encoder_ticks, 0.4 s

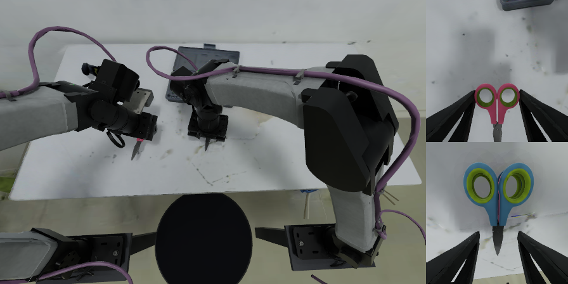R joints 45 130 100 -60 0 58, 303 -7 27, -1 -1 -100, -23 -97 1, 54. L joints -22 95 54 -30 -2 -7, 323 185 63, 32 -9 -94, -26 -97 0, 62. Camera 57 0 548, 40 -3 -92, -4 -100 2
2563,3529,3180,1364,2046,2711,54,1793,3126,2663,1705,2023,1970,62

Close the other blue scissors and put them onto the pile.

2561,3522,3229,1312,2049,2710,55,1793,3126,2663,1705,2023,1970,21
